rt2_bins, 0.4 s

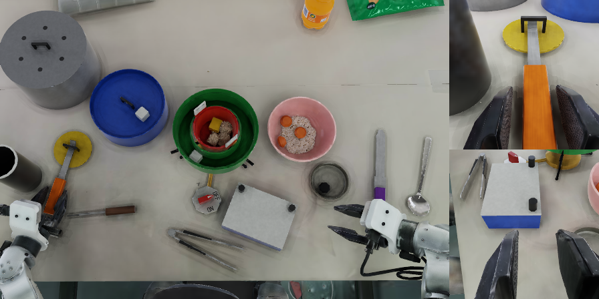R 235 -200 101, 23 85 -48, 97 -26 0, 29. L 244 333 12, 92 -13 -37, -14 -99 1, 33. Camera 93 -16 923, 29 3 -96, 10 -99 0

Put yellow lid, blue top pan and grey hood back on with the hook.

0 128 128 128 128 128 128 161 128 128 128 128 130 126 255
